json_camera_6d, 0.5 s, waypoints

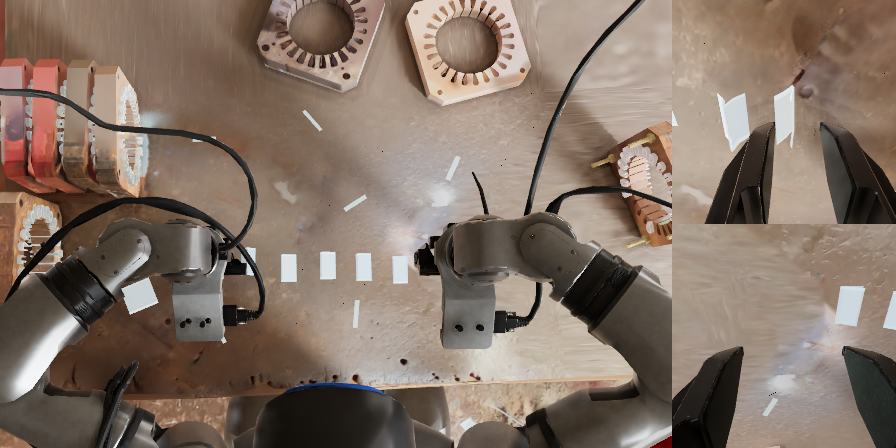R 127 41 793, -1 13 99, -100 1 -1, 55. L -144 44 836, -1 12 99, -100 1 -1, 25. Camera 863, 2 -12 -99
{"right": {"position": [0.127, 0.041, 0.793], "rotation": [0.010, 0.991, -0.130, -1.000, 0.009, -0.007], "gripper": 0.055}, "left": {"position": [-0.144, 0.044, 0.836], "rotation": [0.014, 0.993, -0.120, -1.000, 0.013, -0.014], "gripper": 0.025}}

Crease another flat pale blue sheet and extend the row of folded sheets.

{"right": {"position": [0.127, 0.041, 0.793], "rotation": [0.009, 0.991, -0.131, -1.000, 0.008, -0.006], "gripper": 0.056}, "left": {"position": [-0.152, 0.044, 0.832], "rotation": [0.010, 0.993, -0.121, -1.000, 0.008, -0.015], "gripper": 0.028}}
